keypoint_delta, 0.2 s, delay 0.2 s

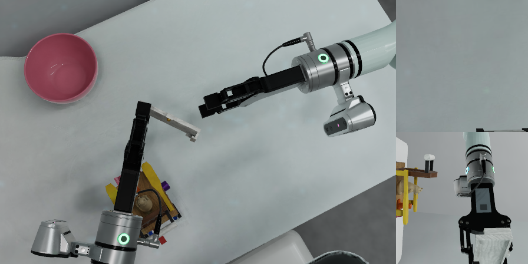R 20 641 194, -94 -7 -34, 10 -99 -9, 55. L -78 641 178, 18 -7 98, 11 -99 -9, 43. Camera 949, 0 97 23, 100 0 0

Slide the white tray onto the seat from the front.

R480506485500504500500495500 L500500500495543504505457496
